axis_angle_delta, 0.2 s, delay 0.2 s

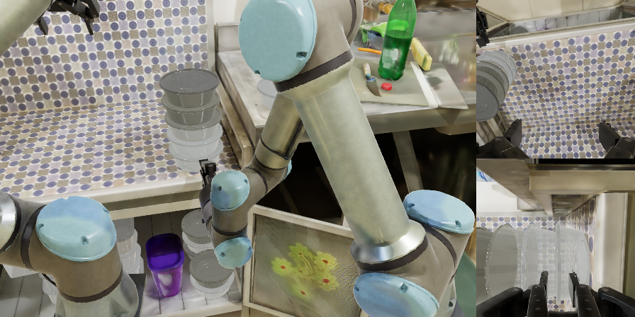R 384 105 586, 98 21 0, 0 0 -100, 26. L 368 369 953, 47 -1 -88, -2 100 -2, 88. Camera -562 66 1242, 83 -4 -55, -5 -100 0

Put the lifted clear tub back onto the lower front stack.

right position: 1.6 0.3 -0.1; rotation: -0.32 0.27 0.91 0.2; gripper: 2.7
